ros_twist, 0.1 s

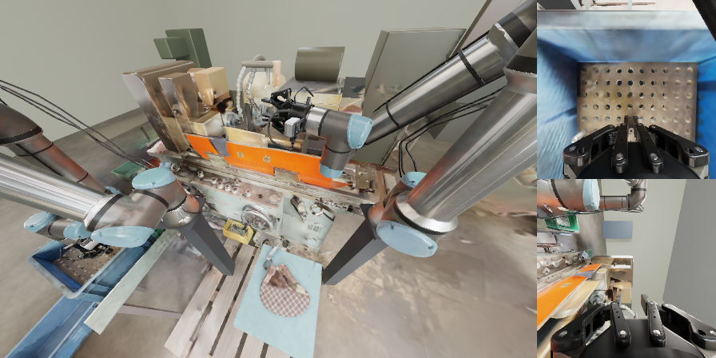R 200 56 687, 58 81 0, 0 0 100, 44. L -118 871 110, 1 1 -100, -95 30 0, 12. Camera -337 0 881, 70 8 -71, 7 -100 -4

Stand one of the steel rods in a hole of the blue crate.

right_twist: {linear: {x: 0.000, y: 0.000, z: 0.000}, angular: {x: 0.00, y: 0.00, z: 0.00}}
right_gripper: {position: 0.044}
left_twist: {linear: {x: 0.000, y: 0.002, z: 0.046}, angular: {x: 0.00, y: 0.00, z: 0.00}}
left_gripper: {position: 0.000}
